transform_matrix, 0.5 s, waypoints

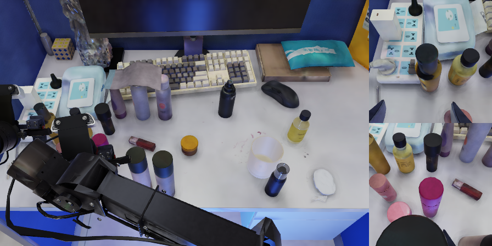R 316 209 176, 74 19 -65, 25 -97 1, 39. L 397 379 164, 76 6 -64, 8 -100 0, 61. Camera 5 -2 710, 60 3 -80, 4 -100 -1
right matrix: 0.624 0.250 0.740 0.316 0.167 -0.968 0.187 0.209 0.763 0.007 -0.646 0.176; gripper: 0.039
left matrix: 0.643 0.076 0.762 0.397 0.049 -0.997 0.058 0.379 0.764 0.000 -0.645 0.164; gripper: 0.061

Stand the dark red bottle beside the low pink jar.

right matrix: 0.615 0.189 0.766 0.326 0.138 -0.982 0.132 0.228 0.777 0.024 -0.629 0.101; gripper: 0.000
left matrix: 0.696 0.063 0.715 0.407 0.049 -0.998 0.040 0.402 0.716 0.007 -0.698 0.181
